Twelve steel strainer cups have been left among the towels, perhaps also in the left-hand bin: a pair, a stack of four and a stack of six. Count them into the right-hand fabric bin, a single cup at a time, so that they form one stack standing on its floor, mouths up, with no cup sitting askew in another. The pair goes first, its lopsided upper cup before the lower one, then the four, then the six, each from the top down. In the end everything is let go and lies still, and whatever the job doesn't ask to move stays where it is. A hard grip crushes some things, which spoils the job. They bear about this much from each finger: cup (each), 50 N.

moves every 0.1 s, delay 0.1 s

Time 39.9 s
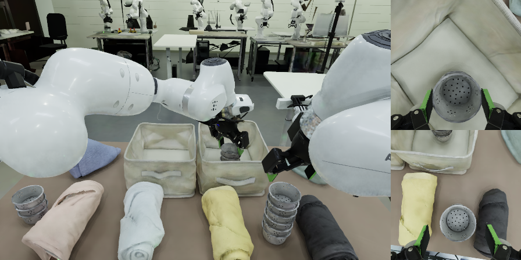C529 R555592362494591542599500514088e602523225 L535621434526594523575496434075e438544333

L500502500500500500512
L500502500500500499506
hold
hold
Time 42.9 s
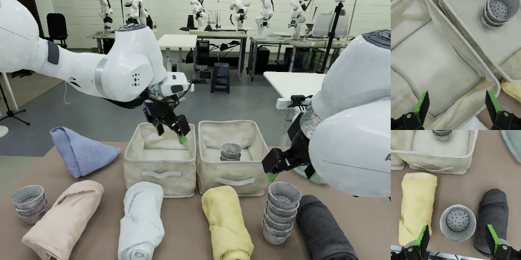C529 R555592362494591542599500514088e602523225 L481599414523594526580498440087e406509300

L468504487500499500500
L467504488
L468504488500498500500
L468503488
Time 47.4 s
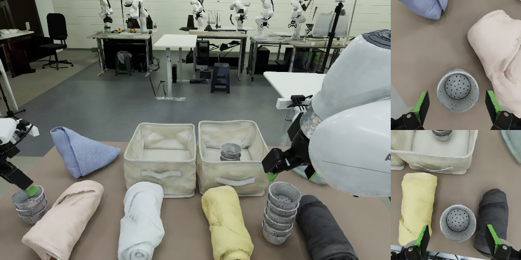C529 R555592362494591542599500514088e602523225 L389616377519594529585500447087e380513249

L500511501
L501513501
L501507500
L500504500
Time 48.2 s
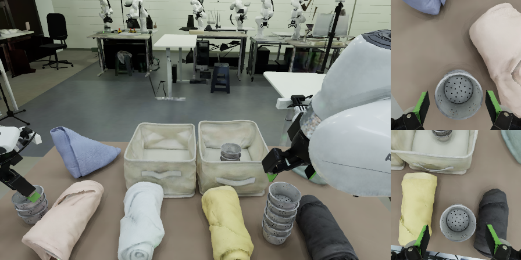C529 R555592362494591542599500514088e602523225 L389622377518594528585500447087e380512252

L501504501501500500460
L502502500501500500460
L501501500501500500460
L501500499500500500460
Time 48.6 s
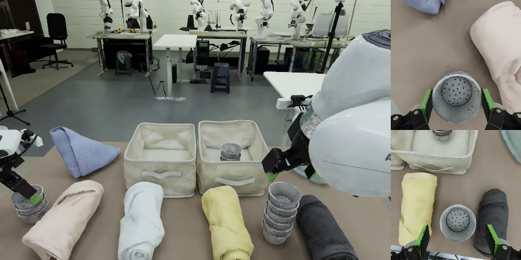C529 R555592362494591542599500514088e602523225 L389623377518594529585500447075e380512253

L501500499500500500460
L501500499500500500460
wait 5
L500488500
L500476500
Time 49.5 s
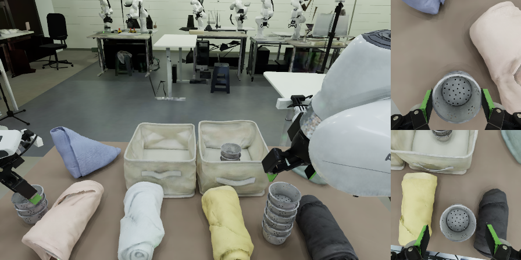C529 R555592362494591542599500514088e602523225 L389623377518594529585500447075e380512252

L514465505
L528465509500501500490
L537476513
L533484513499501500490
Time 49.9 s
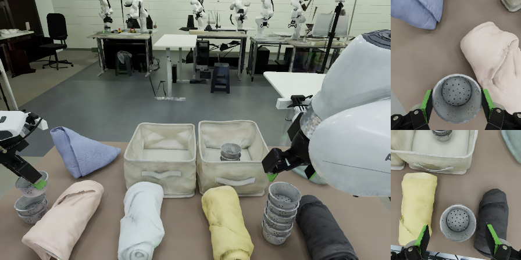C529 R555592362494591542599500514088e602523225 L399609380519594530584500446075e380513249

L529489512
L531488513500501500490
L532488512
L532489512500501500490
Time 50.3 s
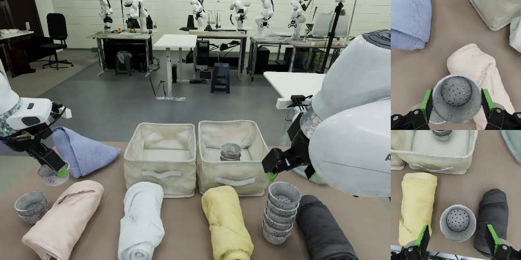C529 R555592362494591542599500514088e602523225 L411605384519594529583500445075e381511254

L533489513
L533489513499501500490
L532490512
L532490513500501499490
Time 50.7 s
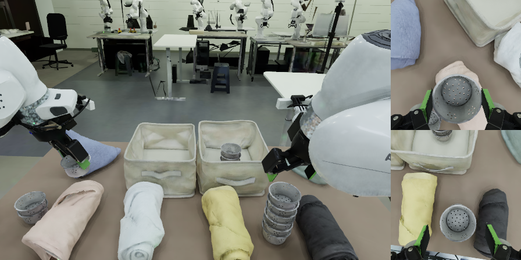C529 R555592362494591542599500514088e602523225 L425601389519594528582500443075e383509260

L533491513
L533491513500501500490
L534491513
L534491513499501500490
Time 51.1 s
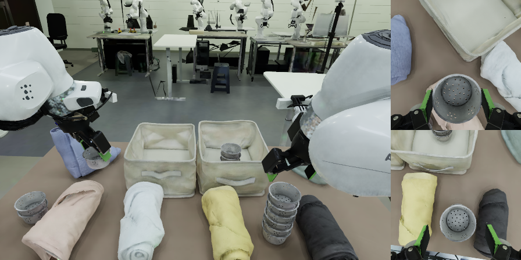C529 R555592362494591542599500514088e602523225 L439598393520594528581500442075e387507268

L532492513
L532492513500501500490
L533492513
L534493513500501500490
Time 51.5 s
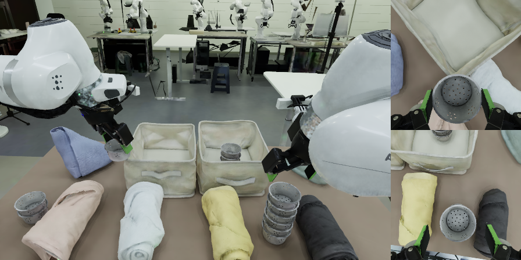C529 R555592362494591542599500514088e602523225 L451595397520594528580500441075e391506275

L533494515
L533494515500502500490
L533494515
L532494514
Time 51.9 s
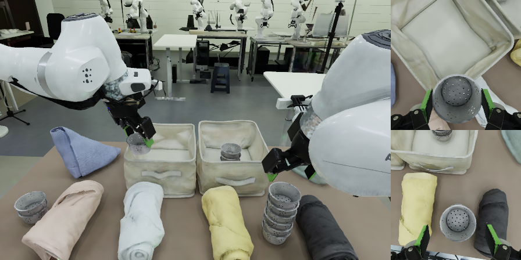C529 R555592362494591542599500514088e602523225 L465593402522594527579500439075e396506283

L532495515500501501490
L533496515
L533496516
L533497516500501501490
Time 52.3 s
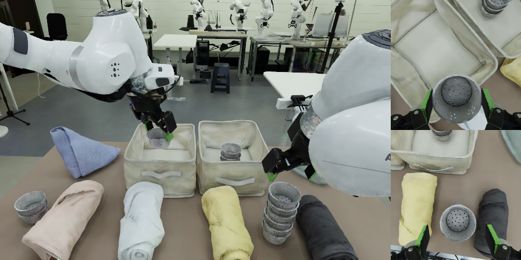C529 R555592362494591542599500514088e602523225 L480591408522594527578500438075e403508294

L533497516
L533498516
L532499516500501500490
L532499516
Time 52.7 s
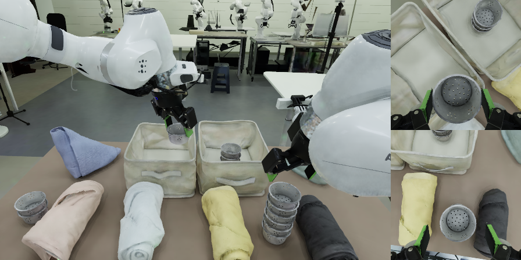C529 R555592362494591542599500514088e602523225 L494591414522594526577500436075e410511303

L532500517500501500490
L533501517
L533502518500501501490
L532502518
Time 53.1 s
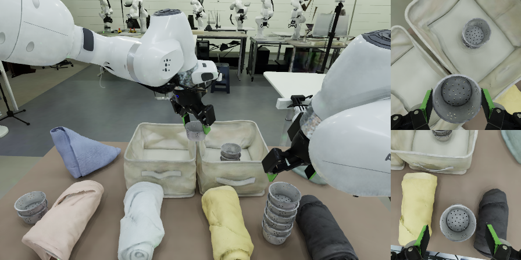C529 R555592362494591542599500514088e602523225 L507592420523594525576499435075e417517313

L531503517501501501490
L527504515
L519503511
L515502509
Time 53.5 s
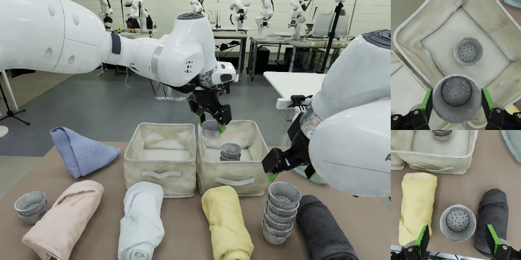C529 R555592362494591542599500514088e602523225 L517594425523594526575500434075e423523320

L513502508500501500490
L513503508
L510503507
L508502505
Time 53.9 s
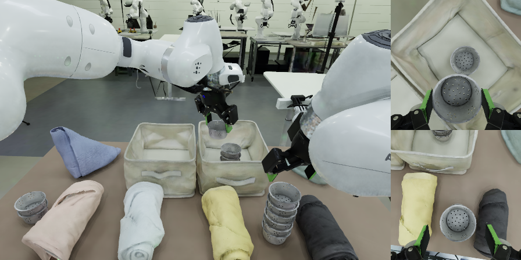C529 R555592362494591542599500514088e602523225 L523595428523594525574499433075e427528324

L508501504
L505501504
L505501504
L505501504
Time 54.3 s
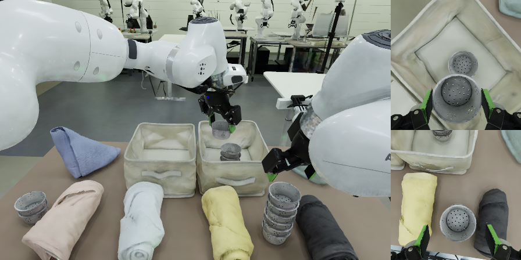C529 R555592362494591542599500514088e602523225 L525596429524594525574499433075e429530326

L507502504
L505502504
L501500503
L499499502
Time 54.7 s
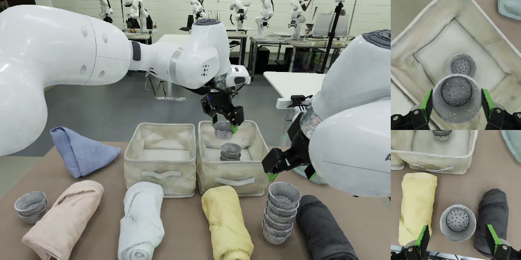C529 R555592362494591542599500514088e602523225 L527597430524594525574499433075e430532327

hold
hold
hold
L508507504
L515514508
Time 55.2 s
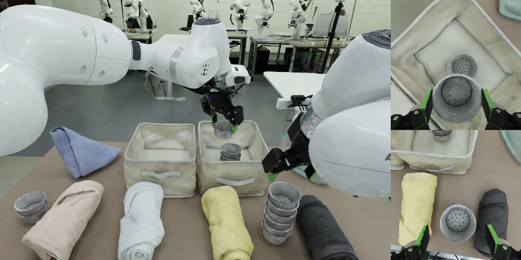C529 R555592362494591542599500514088e602523225 L527597430523594525574500433075e431533327

L521522511
L519522511
L511512507
L505509503
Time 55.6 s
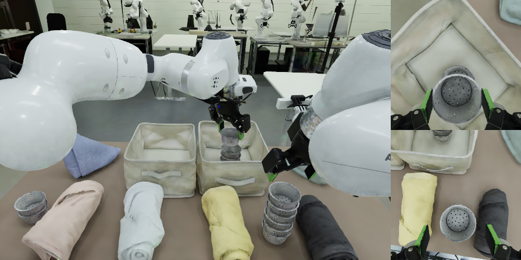C529 R555592362494591542599500514088e602523225 L534605434523594525574499433075e436541331

L502511502
L501510501
L502509501
L500505500
